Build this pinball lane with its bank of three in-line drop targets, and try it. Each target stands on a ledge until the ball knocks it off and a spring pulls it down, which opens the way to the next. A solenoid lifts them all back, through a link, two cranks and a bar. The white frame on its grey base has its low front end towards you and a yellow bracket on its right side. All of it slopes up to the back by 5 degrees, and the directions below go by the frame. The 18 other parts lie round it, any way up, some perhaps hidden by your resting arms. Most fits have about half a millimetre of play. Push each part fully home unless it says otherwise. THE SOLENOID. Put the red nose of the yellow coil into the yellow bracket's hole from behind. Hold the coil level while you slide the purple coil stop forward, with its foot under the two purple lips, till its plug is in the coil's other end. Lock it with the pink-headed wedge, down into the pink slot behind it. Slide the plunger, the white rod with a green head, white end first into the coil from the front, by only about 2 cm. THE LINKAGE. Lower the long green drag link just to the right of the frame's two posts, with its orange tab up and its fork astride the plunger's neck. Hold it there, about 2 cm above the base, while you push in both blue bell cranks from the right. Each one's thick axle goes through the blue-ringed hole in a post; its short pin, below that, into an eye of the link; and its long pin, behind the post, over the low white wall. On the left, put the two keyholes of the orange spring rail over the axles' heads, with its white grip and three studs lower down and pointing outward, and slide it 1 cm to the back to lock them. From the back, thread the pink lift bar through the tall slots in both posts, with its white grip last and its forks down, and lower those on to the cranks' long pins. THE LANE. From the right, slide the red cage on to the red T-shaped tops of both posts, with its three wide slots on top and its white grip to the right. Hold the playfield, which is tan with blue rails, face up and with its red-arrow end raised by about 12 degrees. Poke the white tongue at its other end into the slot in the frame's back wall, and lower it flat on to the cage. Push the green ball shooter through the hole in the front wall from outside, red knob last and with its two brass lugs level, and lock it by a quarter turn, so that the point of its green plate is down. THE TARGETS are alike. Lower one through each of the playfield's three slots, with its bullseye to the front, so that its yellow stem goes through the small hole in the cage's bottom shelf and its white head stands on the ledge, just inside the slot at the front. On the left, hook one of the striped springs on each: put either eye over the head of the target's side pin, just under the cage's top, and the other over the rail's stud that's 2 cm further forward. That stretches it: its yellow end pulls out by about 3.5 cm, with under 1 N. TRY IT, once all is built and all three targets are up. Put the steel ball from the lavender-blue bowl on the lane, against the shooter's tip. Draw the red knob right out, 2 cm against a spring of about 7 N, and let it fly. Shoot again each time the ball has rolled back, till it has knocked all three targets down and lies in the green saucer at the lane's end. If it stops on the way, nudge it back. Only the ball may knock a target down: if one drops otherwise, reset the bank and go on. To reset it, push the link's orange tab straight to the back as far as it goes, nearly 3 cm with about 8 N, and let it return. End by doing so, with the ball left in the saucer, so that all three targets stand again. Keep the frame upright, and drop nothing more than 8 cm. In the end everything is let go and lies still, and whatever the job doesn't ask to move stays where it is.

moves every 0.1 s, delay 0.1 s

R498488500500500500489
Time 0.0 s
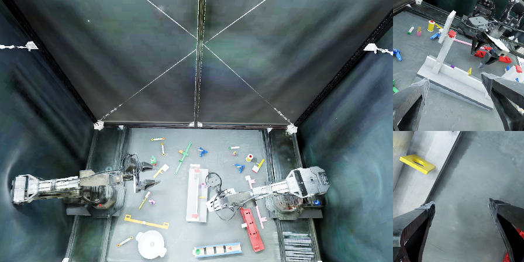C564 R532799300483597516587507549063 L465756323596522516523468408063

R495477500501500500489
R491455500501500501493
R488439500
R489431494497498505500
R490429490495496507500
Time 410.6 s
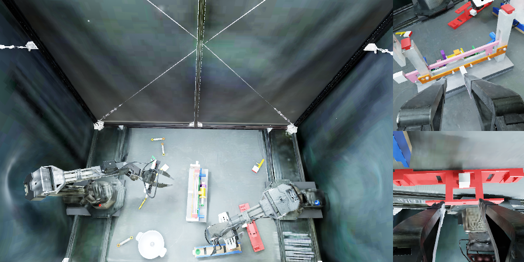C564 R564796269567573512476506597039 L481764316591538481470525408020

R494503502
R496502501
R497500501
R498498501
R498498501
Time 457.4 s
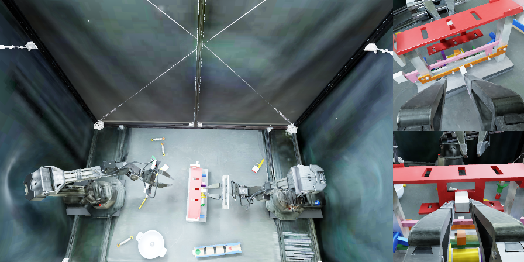C564 R513772307400501503503490599016 L481764316591538481470525408020

R493500501
R496500501
R498499501
R498499501
R498499501
R498499501
R498499501
R498499501
R498500501
R498499501
R498500501
R498499501
R498499501
R498500501
R500500501500500499520
R502500501500500499520
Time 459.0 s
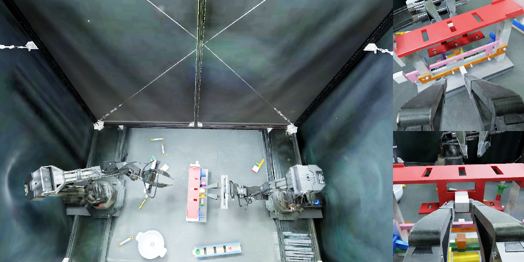C564 R512772307400501504503490599018 L481764316591538481470525408020

R502500501500500500516
R502498494
R501498493
R502499493
R502499493
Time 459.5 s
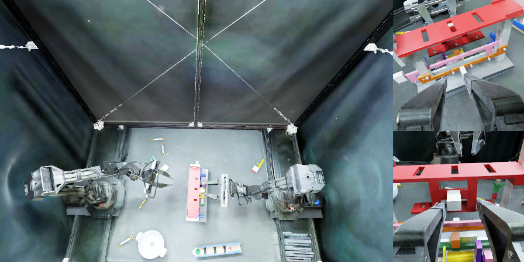C564 R512772309400501505505490599035 L481764316591538481470525408020

R502499492
R502499493
R502499493
R502499493
R502499492
R502499493
R502499493
R502499493
R507499493
R512499492
R517500492
R519500492
R518500492
R514501492
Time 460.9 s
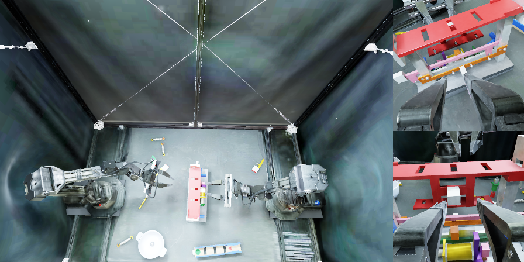C564 R517772309400501506506490599035 L481764316591538481470525408020

R511501491
R510502491
R510502491
R510502491
R510502491
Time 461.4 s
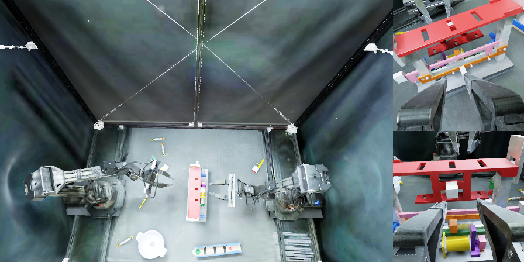C564 R521772309400501506506490599035 L481764316591538481470525408020

R509502491
R507502491
R504502491
R503502491
R503502491
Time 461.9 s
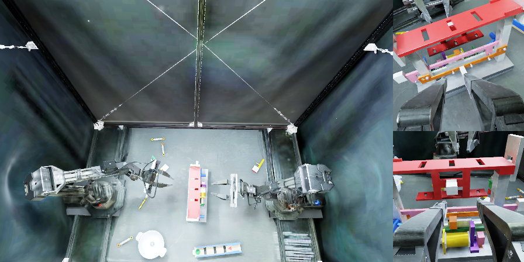C564 R523772309400500506506490599035 L481764316591538481470525408020

R503502491
R502502491
R502503491
R502503491
R502503491
R502503491
R502503491
R502502492
R501501494
R501501496
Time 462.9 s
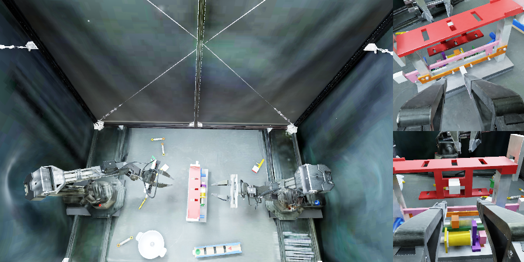C564 R523772308400501505505490599035 L481764316591538481470525408020

R501501496
R501501496
R501501496
R501501496
R501501496
R501501496
R501501496
R501501496
R501501496
R501501496
R502496495499500499466
R504490494497502498466
R507483492494503498479
R510479490492503497500
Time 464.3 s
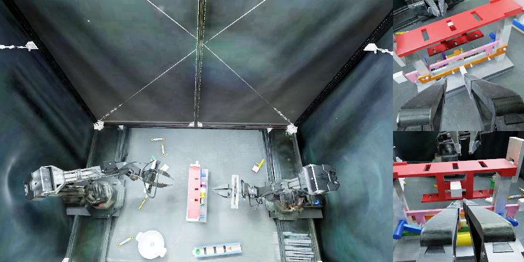C564 R524769307400502507507493600001 L481764316591538481470525408020

R512480485488501496500
R514482481484499495500
R510488476482497495500
R505492473481496495500
R496498470481495494500
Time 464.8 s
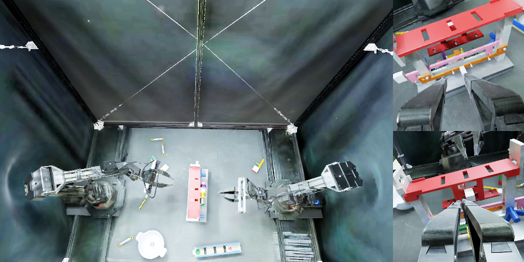C564 R530761299401511506507515599000 L481764316591538481470525408020

R488499468480495495500
R481503469482496495500
R478506472485496496500
R480507478488497496500
R482505482492498497500
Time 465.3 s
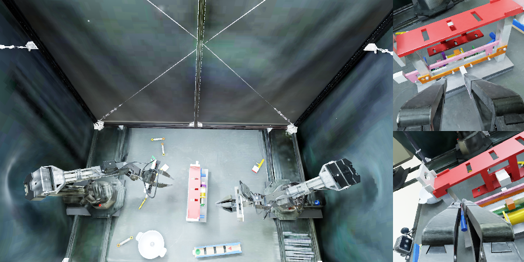C564 R525764288402519497505540591000 L481764316591538481470525408020

R485504483494498498500
R487503484494498499500
R488502487495499499500
R490499490497499500500
R491500490497499500500
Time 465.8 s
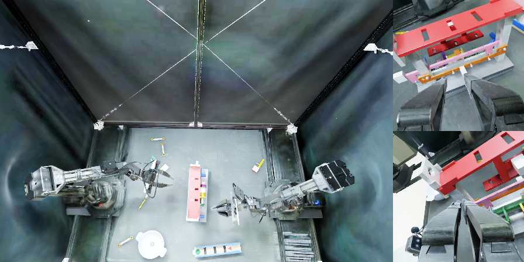C564 R522767284403522495506547588000 L481764316591538481470525408020

R491500491497499500500
R491499491497499500500
R492499490497498500500
R492499490497498500500
R493499491
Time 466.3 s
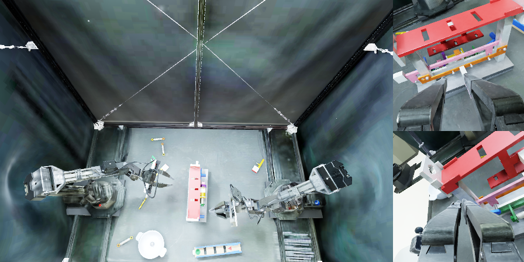C564 R520768282403524493507551586000 L481764316591538481470525408020

R494497494
R495497494
R495495495
R495496495
R495496495
R496496495
R496497495
R496497495
R496497495
R496497495
R496497495
R497497496
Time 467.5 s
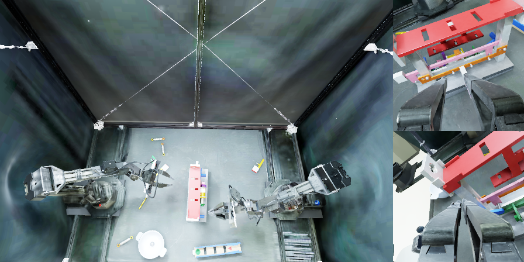C564 R519768281403524492506552585000 L481764316591538481470525408020

R498497498
R498498499
hold
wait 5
R496502500
R491502499
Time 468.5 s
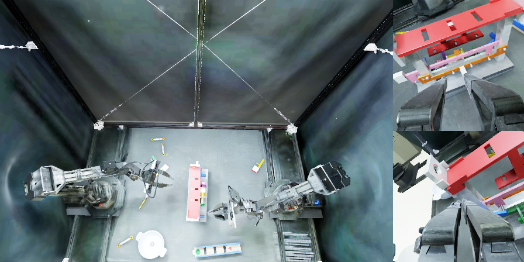C564 R518768280403523492505552585000 L481764316591538481470525408020

R492501500
R492501501
R491501502
R491501503
R494500503
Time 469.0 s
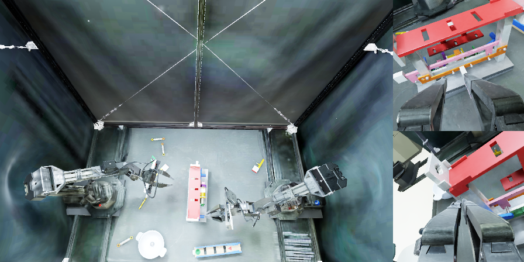C564 R515769278403524490504552585000 L481764316591538481470525408020

R494499503
R494499504
R493500504
R493500503
R495499503
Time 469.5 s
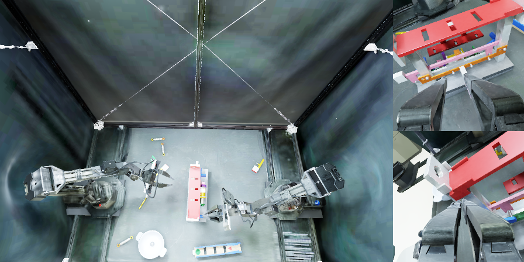C564 R512769278403524490504552585000 L481764316591538481470525408020

R497499504
R498499505
R499499504
R499498505
R499498505
R499498504
R499498504
R499498504
R499498504
R499498504
R499498504
R499498504
R500499504
R500499503
R500498502
R500499502
R500499503
R500499502
R500499502
R500499503
R500499502
R500499503
R500500502
R500499503
R500500503
R500499502
R500499502
R500500503
R500500502
R500500502
R500500503
R498500502
R495500503
R494500503
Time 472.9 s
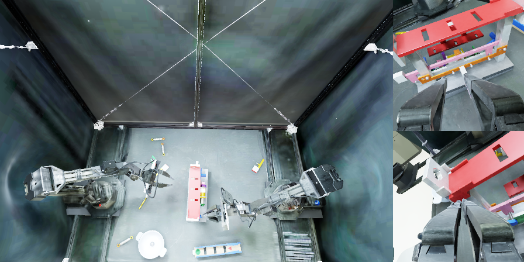C564 R511769278403523491504552585000 L481764316591538481470525408020

R493499503
R493499503
R494499503
R496500503
R498499503
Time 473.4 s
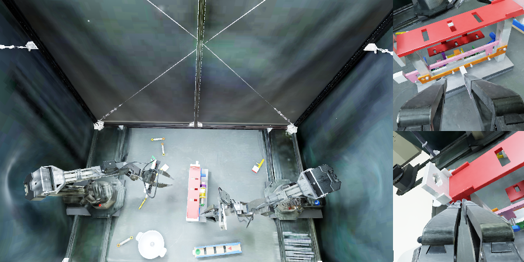C564 R509769278403523491504552585000 L481764316591538481470525408020

R499500503
R499500503
R499500503
R499500503
R499499503
R499499503
R499499503
R499499503
R499499503
R499499502
R499500502
R497500502
R494499502
R494500503
R495500503
R496500503
R496499503
R497500503
R497500503
R497500503
R497500503
R497500503
R497500503
R497500503
R497500503
R497500503
R497500503
R503499502
R509499501
R520497501500500500500
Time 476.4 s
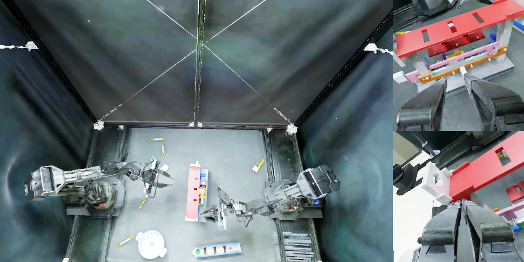C564 R508769278403523491505552585000 L481764316591538481470525408020

R531495501502499500500
R528500493508494497500
R520506485513490495500
R511513481516488494500
R506515480517487494500
